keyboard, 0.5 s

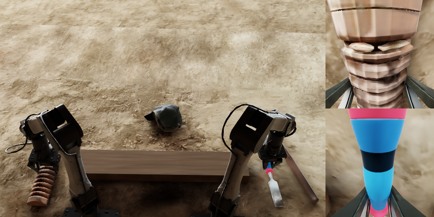R 419 1225 1079, -1 100 2, 100 1 7, 27. L -459 1237 1067, 0 100 -1, 100 0 -4, 72. Camera 1266, 0 65 76, 100 0 0

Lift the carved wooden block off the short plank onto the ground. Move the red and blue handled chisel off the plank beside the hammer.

R> z21 L> a1 r2 w1 z23
